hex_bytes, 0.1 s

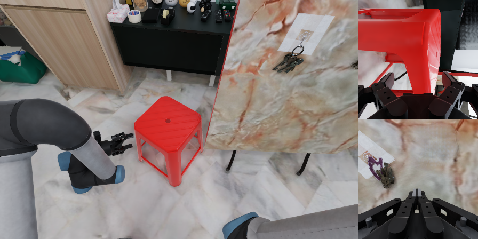R 623 391 322, 15 5 99, 75 64 -15, 1. L -238 753 371, 80 34 49, 29 -94 18, 85. Camera 750, 0 83 55, 100 0 0

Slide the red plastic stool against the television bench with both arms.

6AB76C7FB7C477E830FFF800800800800800800000
